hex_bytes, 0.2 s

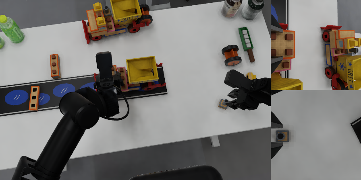R 349 1028 295, -31 94 13, 38 0 93, 27. L -97 992 374, -9 76 65, 99 0 13, 45. Camera 1113, 0 95 31, 100 0 0

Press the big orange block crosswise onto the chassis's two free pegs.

800800800800800800BBE7F2801819800800800FFF
